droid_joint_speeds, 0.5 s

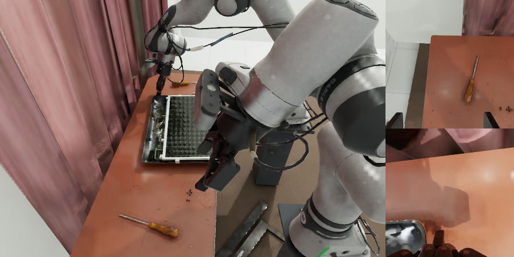R joints 8 39 -28 -114 67 137 -65, 589 -446 25, 23 33 -92, -4 -94 -34, 0. L joints 9 -64 4 -163 -1 128 12, 351 368 413, 49 2 -87, 0 -100 -3, 89. Camera 349 691 811, 4 -74 -67, -100 -5 0

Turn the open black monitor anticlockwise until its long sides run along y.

[0.02, 0.01, 0.06, 0.02, 0.07, 0.05, -0.06, 1.00, 0.00, 0.00, 0.00, 0.00, 0.00, 0.00, 0.00, 0.00]
